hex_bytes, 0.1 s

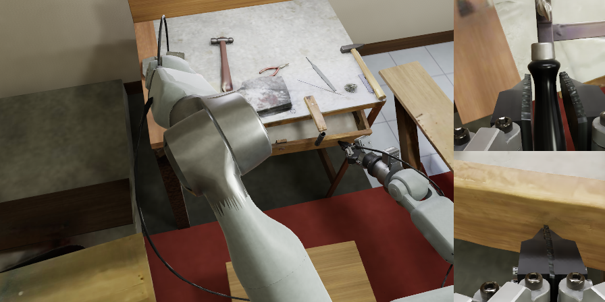R 389 1057 697, -38 48 79, 90 0 43, 0. L -133 831 635, -7 93 36, 99 10 -6, 16. Camera 926, 0 85 53, 100 0 0

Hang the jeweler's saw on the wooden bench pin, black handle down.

80C809818800800800FFF8007FE7FB800800800FFF
